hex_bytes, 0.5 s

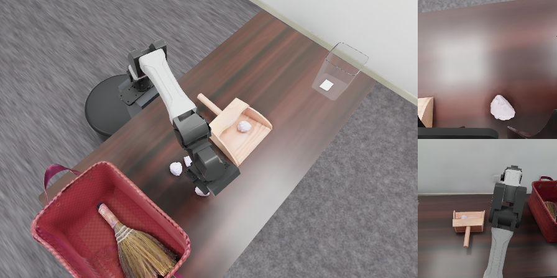R -6 876 318, 28 93 -23, -75 6 -66, 58. Camera 959, 0 89 45, 100 -1 0

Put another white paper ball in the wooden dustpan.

76A89E8AA7BB796827372
